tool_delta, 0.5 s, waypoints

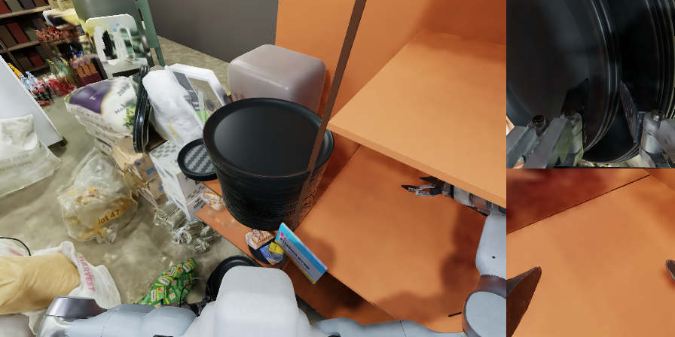R 617 700 567, -37 59 72, 90 5 42, 101. L -172 1300 290, 56 71 43, -55 70 -45, 26. Camera 1305, 1 74 67, 100 -1 0

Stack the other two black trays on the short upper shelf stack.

L497500512501500500474
